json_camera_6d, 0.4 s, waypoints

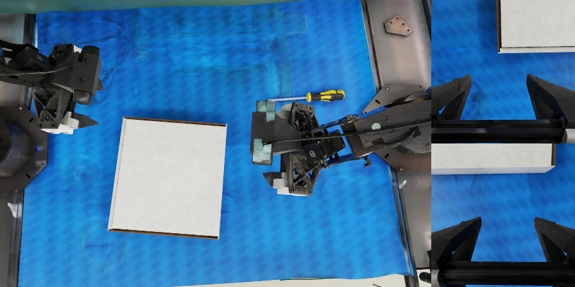R 103 23 630, -41 15 90, 8 -98 20, 61. L -236 -77 651, 36 22 91, -9 98 -20, 61. Camera 771, 0 -21 -98
{"right": {"position": [0.103, 0.023, 0.630], "rotation": [-0.908, -0.155, -0.389, 0.082, -0.977, 0.198], "gripper": 0.061}, "left": {"position": [-0.236, -0.077, 0.651], "rotation": [0.927, 0.012, -0.375, -0.092, 0.976, -0.195], "gripper": 0.061}}

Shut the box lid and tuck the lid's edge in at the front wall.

{"right": {"position": [0.100, 0.023, 0.626], "rotation": [-0.905, -0.152, -0.397, 0.076, -0.977, 0.200], "gripper": 0.062}, "left": {"position": [-0.237, -0.078, 0.651], "rotation": [0.929, 0.004, -0.371, -0.084, 0.976, -0.201], "gripper": 0.062}}
